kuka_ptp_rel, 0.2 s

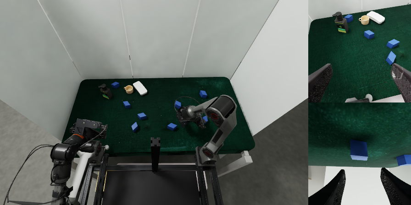R joints 44 98 -29 -53 59 -29, 217 -306 86, 30 -64 -71, 91 41 1, 60. L joints -7 -1 -28 -3 70 5, 86 279 246, 79 -12 -61, -17 -98 -4, 100. Camera -242 -12 941, 56 0 -83, 0 -100 0

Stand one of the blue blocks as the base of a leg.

R: PTP_REL {A1 -0.01, A2 0.40, A3 -0.12, A4 -0.05, A5 0.00, A6 0.21}
R: GRIP(60.1)
